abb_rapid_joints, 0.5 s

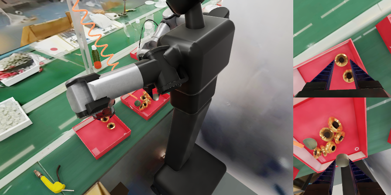R joints -86 -25 94 -104 -83 68 29, 175 5 73, -16 -3 -99, -32 -94 8, 42. L joints -46 83 -83 -113 47 31 54, 304 307 30, 29 -17 -94, -50 -86 0, 53. Camera -317 657 942, 44 -51 -73, -74 -67 2
T_ROB_R: MoveAbsJ [-85.7,-24.8,94.0,-104.3,-83.3,67.7,28.7], vmax, fine, tool0;
T_ROB_R: g_MoveTo 42.2;
T_ROB_L: MoveAbsJ [-46.0,83.4,-83.4,-112.7,47.4,30.7,53.9], vmax, fine, tool0;
T_ROB_L: g_MoveTo 53.0;

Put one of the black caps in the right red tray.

T_ROB_R: MoveAbsJ [-88.2,-34.6,97.8,-101.6,-92.5,81.7,66.5], vmax, fine, tool0;
T_ROB_R: g_MoveTo 31.0;
T_ROB_L: MoveAbsJ [-57.6,81.4,-81.6,-132.9,48.8,55.9,55.3], vmax, fine, tool0;
T_ROB_L: g_MoveTo 45.5;
